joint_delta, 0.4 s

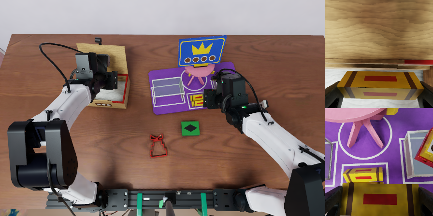R joints 14 89 47 -9 2 8, 383 -168 112, 63 10 -77, 9 -99 -6, 71. L joints 1 104 64 -12 4 5, 459 255 102, 61 -5 -79, -8 -100 0, 71. Camera 67 36 793, 35 -1 -94, 0 -100 1

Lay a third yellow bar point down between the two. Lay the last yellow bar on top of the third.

R567574473645555507459 L500500500500500500459
